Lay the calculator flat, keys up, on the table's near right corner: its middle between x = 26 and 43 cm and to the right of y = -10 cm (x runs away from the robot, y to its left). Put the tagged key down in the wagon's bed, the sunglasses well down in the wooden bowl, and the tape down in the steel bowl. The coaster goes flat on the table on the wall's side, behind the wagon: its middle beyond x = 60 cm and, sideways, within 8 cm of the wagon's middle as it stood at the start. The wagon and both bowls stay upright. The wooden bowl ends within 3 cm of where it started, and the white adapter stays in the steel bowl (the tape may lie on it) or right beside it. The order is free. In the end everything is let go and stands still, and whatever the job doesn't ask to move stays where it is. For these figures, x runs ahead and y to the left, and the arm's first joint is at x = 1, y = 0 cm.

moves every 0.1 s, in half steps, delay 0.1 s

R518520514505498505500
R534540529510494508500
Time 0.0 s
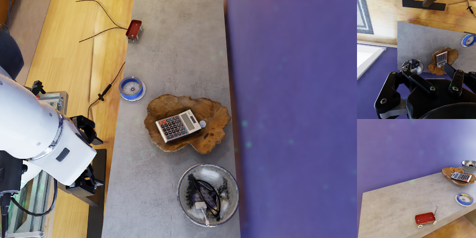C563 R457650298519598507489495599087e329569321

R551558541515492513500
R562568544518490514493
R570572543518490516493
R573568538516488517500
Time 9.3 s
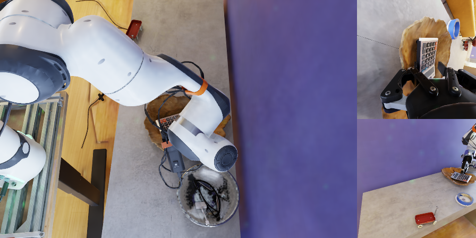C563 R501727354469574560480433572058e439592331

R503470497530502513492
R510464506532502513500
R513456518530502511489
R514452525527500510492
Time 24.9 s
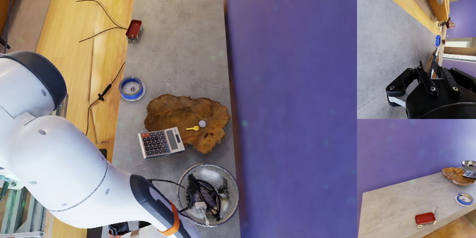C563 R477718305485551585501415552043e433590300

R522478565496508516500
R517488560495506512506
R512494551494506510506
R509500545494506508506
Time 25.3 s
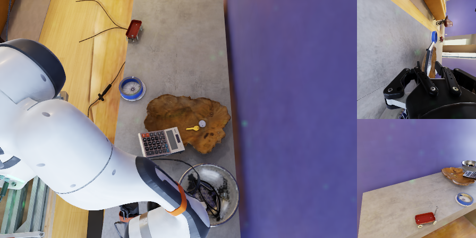C563 R482716314484550585506415552052e434589303

R508500541494506508500
R505500536495504505500
R501500531495504505500
R500500527495504505500
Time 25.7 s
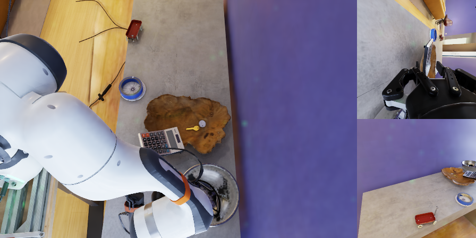C563 R485716319484550585507415551052e434589305

R499500523493504506500
R499500523493504506500
R500502525493504506500
R497500521495504505500
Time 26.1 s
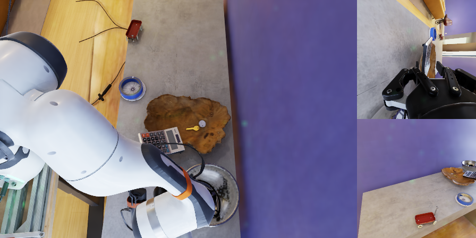C563 R486716321484550585508415552052e434589306

R496500516495504505500
R492500510495504503500
R491500506495504503500
R491500506495504503500
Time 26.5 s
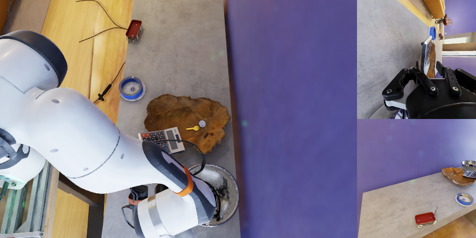C563 R486717322484550585508415552052e435589306

R491500506495502503500
R491500506495502503500
R491500506495502503500
R491500506495502503500
R491500506495502503500
R491498506495502503500
R493496504
R494494501
R496494499
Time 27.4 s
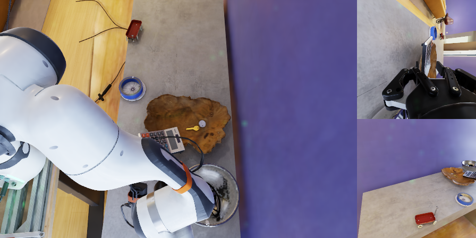C563 R486717323484551584510416553052e434588307

R495496497
R495498497
R497498497
R498498499
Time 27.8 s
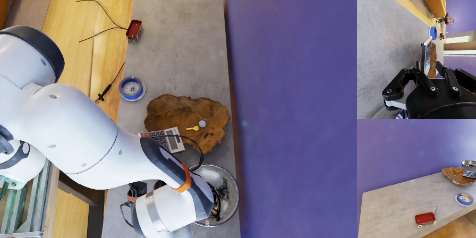C563 R486717323484551584510416553052e434588307

hold
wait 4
R497508511
R494516524
R492522535500500502500
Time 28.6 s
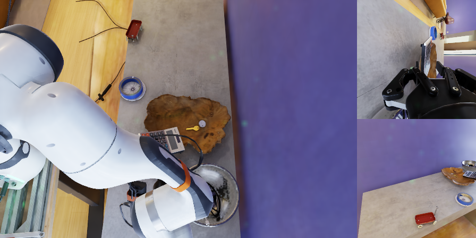C563 R485717324484552584510416554052e434587308

R494524541
R498520533
R499518529
R502516524
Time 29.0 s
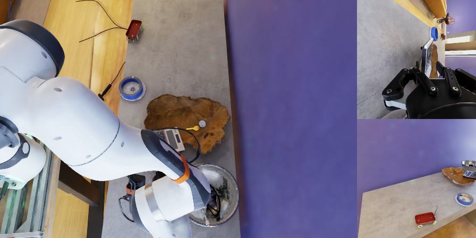C563 R484719328483552584511417554052e434587310

R502516524
R502514518
R502514518
R502514518
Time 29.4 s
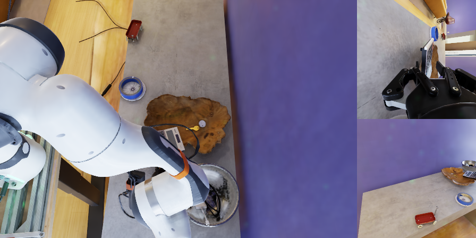C563 R483721331484552584512417554052e434587311

R503516520
R503516522
R504514517
R505512511
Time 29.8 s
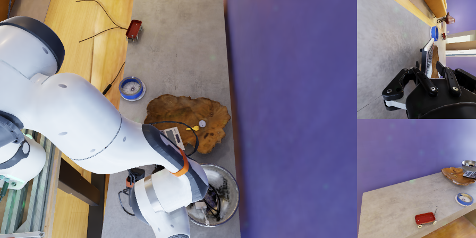C563 R483722333484552584512417554052e435588311

R506510507
R505508505
R505508503
R502508501
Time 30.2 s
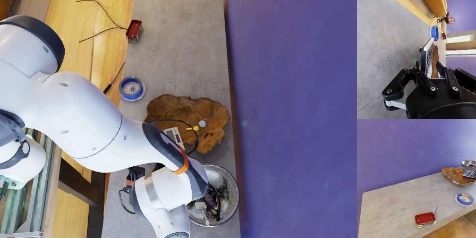C563 R483722334484552584512417554052e435588312

R502508500
R502508500
R502508500
R502508500
R502508500
R502506500
R503504497
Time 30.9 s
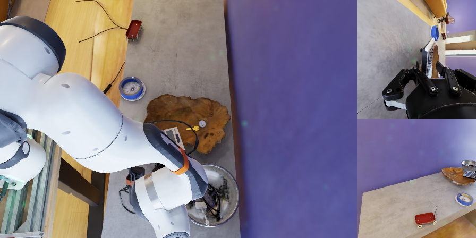C563 R483723335484552584511416554052e435588311

R505500497
R506498499
R508498498
R506498499
R506498499
R506498499
R508492500508500500500
R509486502515502501500
R509478502518502498493
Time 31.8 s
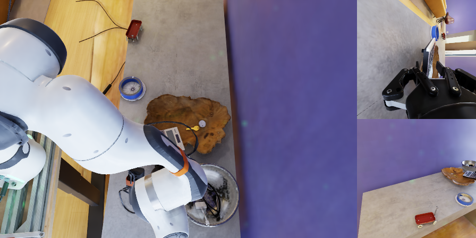C563 R483723335484551585511416553052e435589311

R506472501520500497493
R505470503517500496485
R505468505515498494490
R506474507511498495484
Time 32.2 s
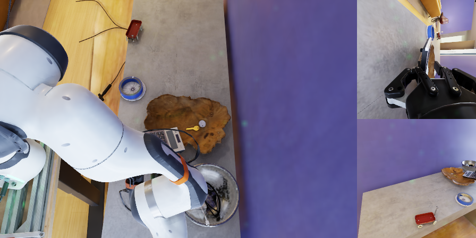C563 R483720335486545588510412546038e436590308

R503478505508498498491
R503482505506498501494
R501484504
R500484502
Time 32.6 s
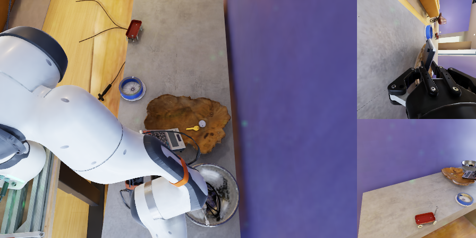C563 R484719335487543589508411545026e435590308

R500486502
R500486502
R500486502
R500486502
R500486502
R502488500502498501474
R501492498502498500474
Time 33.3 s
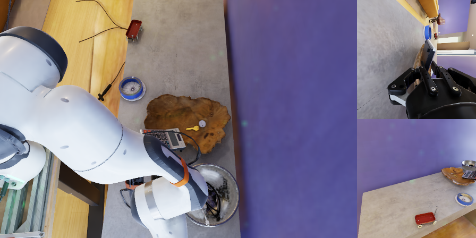C563 R484718336487542590508410543024e435590308

R500494498500500500478
R498496499500500502485
R498498499500500502485
R498498499500500502485
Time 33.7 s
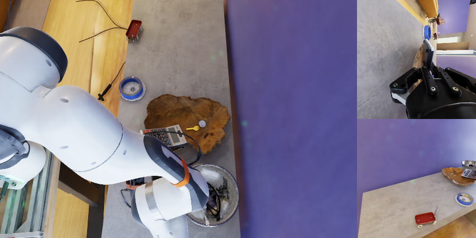C563 R484718336487541590508410543015e435589308

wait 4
R494478499
R489458498
R487440497
R483424496
R481436497
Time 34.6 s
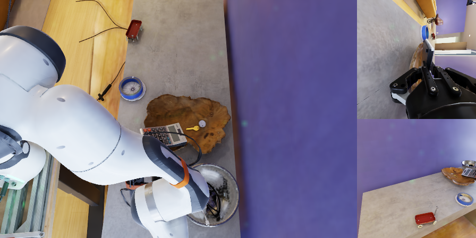C563 R484714336487540591508409541015e434588307

R479452497
R477472499
R478484501
R478490501
